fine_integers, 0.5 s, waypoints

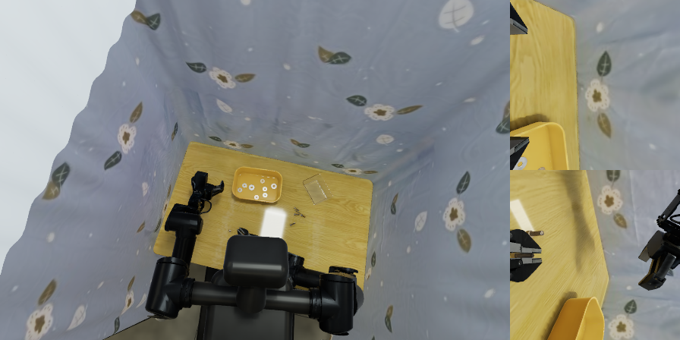R 241 67 41, 65 71 -26, 73 -68 -2, 6. L 458 219 161, 80 -15 -58, -18 -98 1, 107. Camera 64 6 1420, 34 1 -94, 8 -100 2
24098,6675,4114,-19892,-8519,-15071,593,45760,21917,16127,27012,-2469,13977,10660

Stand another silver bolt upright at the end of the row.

23819,7230,2850,-19323,-8399,-15733,112,45760,21917,16127,27012,-2469,13977,10660
